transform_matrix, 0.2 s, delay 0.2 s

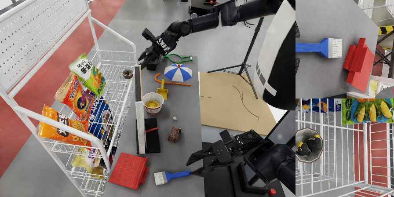R 628 -315 106, 74 1 -67, -1 -100 -2, 91. L 311 254 46, 78 25 -58, 30 -95 0, 35. Camera 433 588 763, 9 -69 -71, -99 -13 -1
right matrix: 0.675 -0.005 0.738 0.628 -0.017 -1.000 0.009 -0.315 0.738 -0.019 -0.675 0.106; gripper: 0.091
left matrix: 0.553 0.304 0.775 0.311 0.175 -0.953 0.249 0.254 0.814 -0.002 -0.580 0.046; gripper: 0.035

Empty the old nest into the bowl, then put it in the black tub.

right matrix: 0.621 -0.013 0.784 0.638 -0.014 -1.000 -0.005 -0.309 0.784 -0.008 -0.621 0.092; gripper: 0.090
left matrix: 0.554 0.303 0.775 0.311 0.174 -0.953 0.248 0.254 0.814 -0.003 -0.581 0.046; gripper: 0.034
